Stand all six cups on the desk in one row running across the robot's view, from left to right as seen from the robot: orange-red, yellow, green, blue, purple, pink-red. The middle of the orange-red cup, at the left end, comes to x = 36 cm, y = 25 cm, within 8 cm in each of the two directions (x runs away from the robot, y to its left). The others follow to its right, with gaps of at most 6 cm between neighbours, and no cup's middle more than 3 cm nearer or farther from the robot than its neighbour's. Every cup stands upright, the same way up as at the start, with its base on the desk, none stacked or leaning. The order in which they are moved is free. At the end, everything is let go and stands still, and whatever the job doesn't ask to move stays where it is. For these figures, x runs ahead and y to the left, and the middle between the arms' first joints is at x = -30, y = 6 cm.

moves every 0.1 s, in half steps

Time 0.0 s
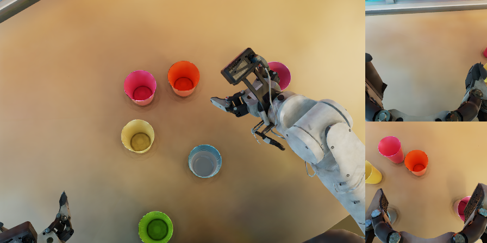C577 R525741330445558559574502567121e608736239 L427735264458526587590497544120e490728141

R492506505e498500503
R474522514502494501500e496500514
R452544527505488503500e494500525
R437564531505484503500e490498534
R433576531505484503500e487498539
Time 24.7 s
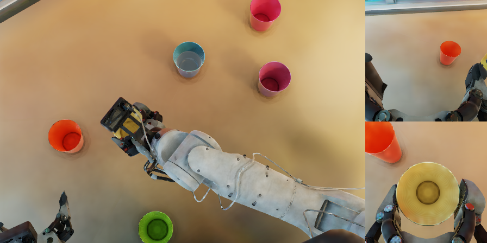C577 R466768312439565545560501580085e578734253 L427735264458526587590497544120e490728141

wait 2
R487502513
R472504525
R464500534
R464502534
R467508534
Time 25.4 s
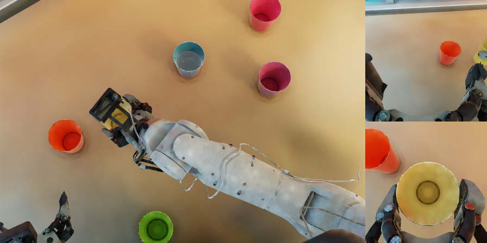C577 R460770318439565545560501580085e571731257 L427735264458526587590497544120e490728141

R466514531
R471522527
R476530523
R486530515
R492524509
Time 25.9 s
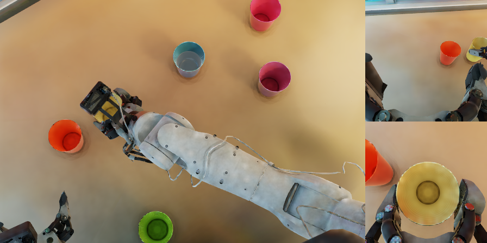C577 R454777324439565545560501580085e564727260 L427735264458526587590497544120e490728141

R497514505
R498510503
R497504501500500500522
R497502501500500500522
R505484496500500500518
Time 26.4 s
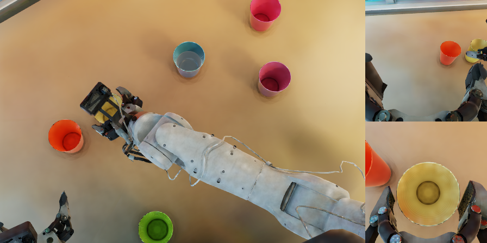C577 R454778324439565545560501580104e564727260 L427735264458526587590497544120e490728141

R514468490
R529438480
R542420467
R538416444503484502515
R534424424503468502515
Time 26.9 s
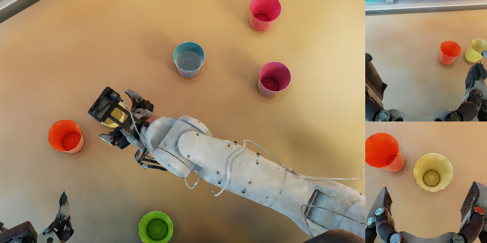C577 R462762314436565540554501584115e574731258 L427735264458526587590497544120e490728141

R535432415502462501509
R534432413502462501500
R520460449502480501500
R506488487
hold
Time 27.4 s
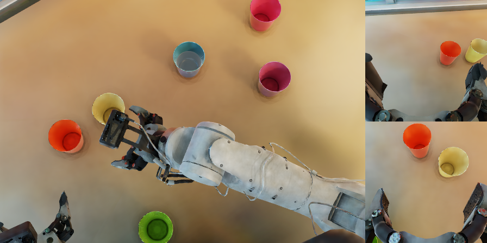C577 R466752301429565527536501593119e585733258 L427735264458526587590497544120e490728141

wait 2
R509508486503492499500e516502501
R528526444508474498500e554504501
R553546387508454498500e599502501
R578562332504438498500e626494499
R597560306498434496500e630482497
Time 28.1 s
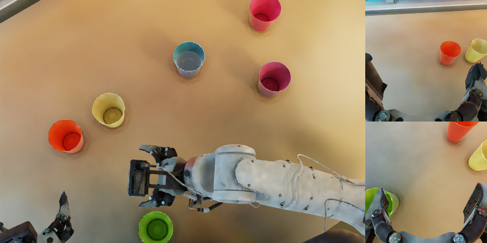C577 R478761274423564502500497600119e602733258 L427735264458526587590497544120e490728141

R599544314492442497500e611476497
R571522372491462499500e572480498
R533508445496484500500e529490499
R506500490
hold
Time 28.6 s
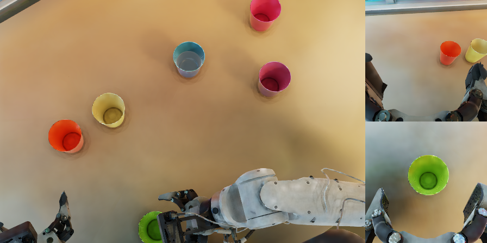C577 R490765253426565482477501597119e616730258 L427735264458526587590497544120e490728141

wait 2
R486518496
R474538493
R469548490
R468548491
R474540493498500499494
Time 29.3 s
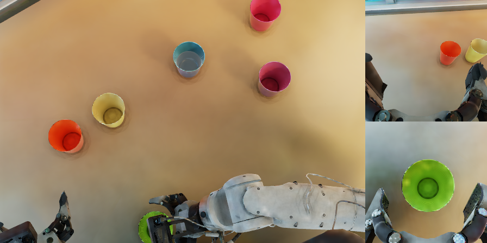C577 R484775251426564482477501597119e611732256 L427735264458526587590497544120e490728141

R478532493498500499494
R484520495500500500460
R490514496500500500460
R494504498500500500460
R497498501500500500460
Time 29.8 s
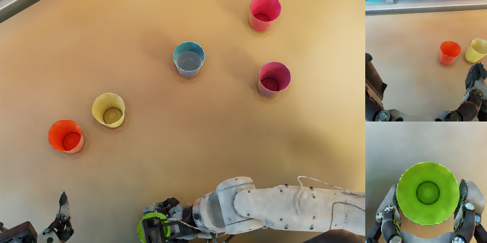C577 R481779250426564482477501597085e607733256 L427735264458526587590497544120e490728141

R498482503500500500460
R498468506500500500460
R495446530
R495434549
R494454539
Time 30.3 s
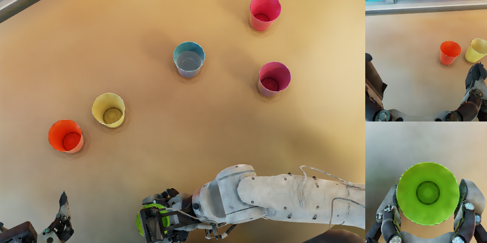C577 R481769255426565481477502597085e607732259 L427735264458526587590497544120e490728141

R497482517
hold
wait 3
R496498514501506498490e494500501
R484494551504518498490e485502505
R470486599507534500490e473502509
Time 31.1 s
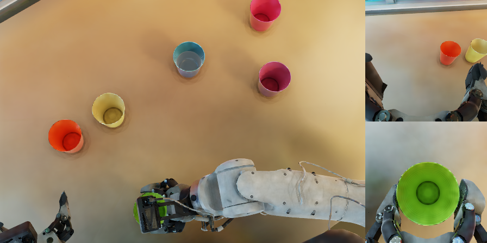C577 R479767264425566490487500599085e604732260 L427735264458526587590497544120e490728141

R467480642508550498490e461502513
R472472667508562498490e452500517
R479460676506568502490e448498519
R492454670502568504490e445494520
R503450656500566504490e445492520
